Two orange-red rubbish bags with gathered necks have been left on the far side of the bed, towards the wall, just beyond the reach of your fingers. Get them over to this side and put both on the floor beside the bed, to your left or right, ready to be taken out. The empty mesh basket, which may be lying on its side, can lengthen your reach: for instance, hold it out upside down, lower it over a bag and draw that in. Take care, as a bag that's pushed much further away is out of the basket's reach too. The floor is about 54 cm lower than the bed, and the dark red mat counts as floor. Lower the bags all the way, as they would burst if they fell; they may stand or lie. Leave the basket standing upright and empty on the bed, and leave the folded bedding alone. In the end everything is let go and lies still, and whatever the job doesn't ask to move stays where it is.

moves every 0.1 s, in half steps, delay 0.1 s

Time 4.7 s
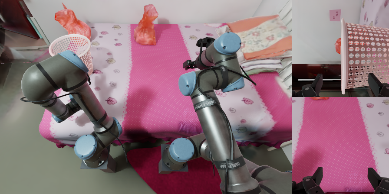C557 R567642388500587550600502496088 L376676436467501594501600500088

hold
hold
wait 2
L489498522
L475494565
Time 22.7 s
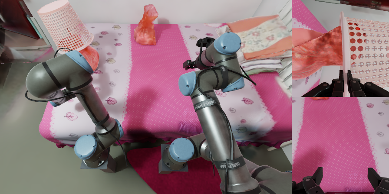C557 R567642388500587550600502496088 L375672460475508597481402503010

L499400503509498518491
L511400506508498520491
L522398511508498518491
L539404525505500517491
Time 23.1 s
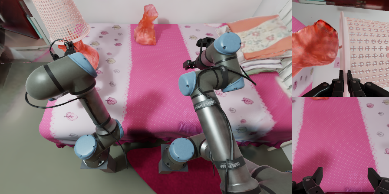C557 R567642388500587550600502496088 L376653461473500596492400497010

L551408533503500518491
L539444525500500511491
L517474510
hold
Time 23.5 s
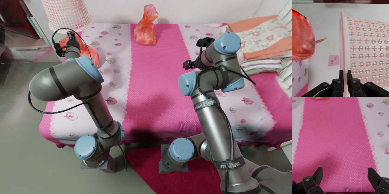C557 R567642388500587550600502496088 L383640466474496596501400496010

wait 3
L500500506
L502498521500502500491
L505496543500504500491
L510494567498506501491
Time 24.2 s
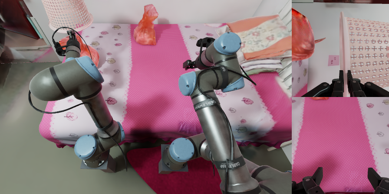C557 R567642388500587550600502496088 L383639468474495597501400496010

L519492587498508501491
L526490606498510501491
L536492624499512498491
L549492635499514498491
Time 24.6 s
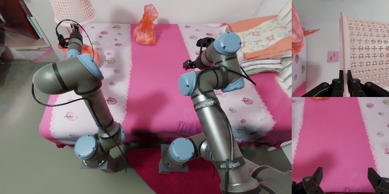C557 R567642388500587550600502496088 L387636484479496598501400496010

L565496646497516499491
L580498651498516501491
L594502654498516501491
L610504651498516501491
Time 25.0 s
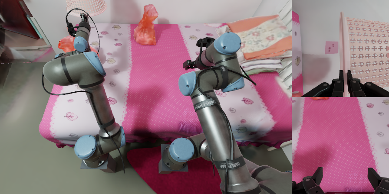C557 R567642388500587550600502496088 L400635511489497599500400497010

L628508646497518499491
L643512638497518499491
L653518625497518499491
L663522612498518501491
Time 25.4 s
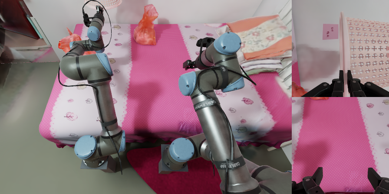C557 R567642388500587550600502496088 L423635537500498600500400498010

L670526596498518501491
L672530580498518501491
L671530563498516501491
L667532548498516501491
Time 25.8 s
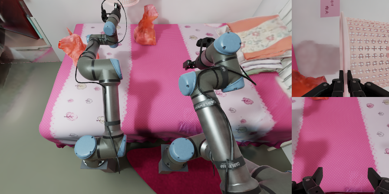C557 R567642388500587550600502496088 L454638554512498599500400498010

L658530532498514501491
L643532521496514502491
L630528511498512501491
L610528504498510501491
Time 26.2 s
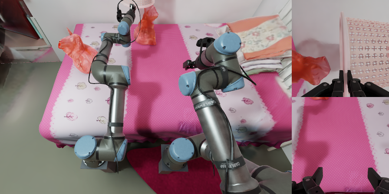C557 R567642388500587550600502496088 L483643560521499598500400499010

L589524500500508500491
L564520497
L540516498
L517512499
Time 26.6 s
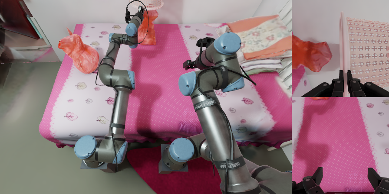C557 R567642388500587550600502496088 L498645559525499597500400499010

L503508503
L499506503
L499506503
L498508501
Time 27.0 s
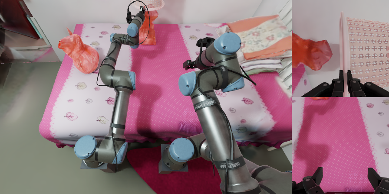C557 R567642388500587550600502496088 L500646559525499597500400499010

L498506501
L500504500
L500494500
hold
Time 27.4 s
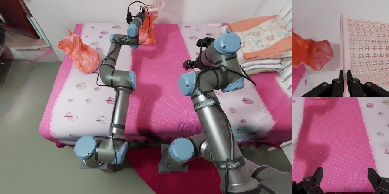C557 R567642388500587550600502496088 L500647559525500597500400500010

hold
L500506500
L500506500
hold
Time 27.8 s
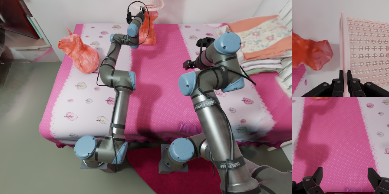C557 R567642388500587550600502496088 L500647560525500597500400500010

L499490498
L500494500
L500496500
hold
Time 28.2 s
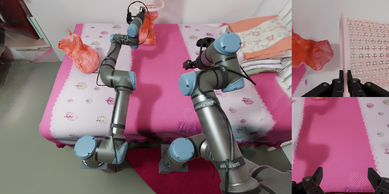C557 R567642388500587550600502496088 L500646559525500597500400499010

L501508502
hold
hold
L500504500
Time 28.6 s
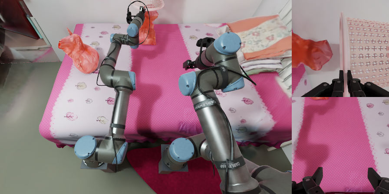C557 R567642388500587550600502496088 L500646559525500597500400499009

hold
hold
L499492498
L499494498
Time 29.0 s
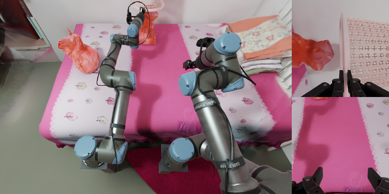C557 R567642388500587550600502496088 L500647560525500597500400500009

L500494500
hold
hold
L501510502
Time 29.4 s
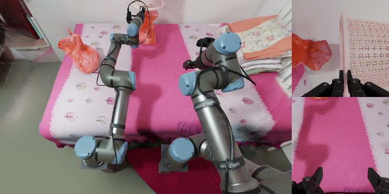C557 R567642388500587550600502496088 L500646559525499597500400499009

L500508500
L500504500
hold
L499490498
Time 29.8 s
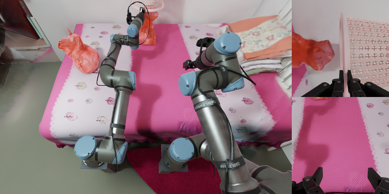C557 R567642388500587550600502496088 L500647560525500597500400500009

hold
hold
L500494500
L500496500
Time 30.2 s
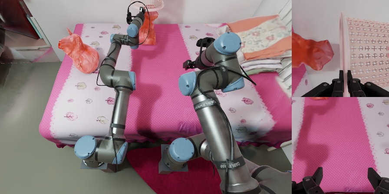C557 R567642388500587550600502496088 L500647560525500597500400500009

hold
L501510502
hold
hold
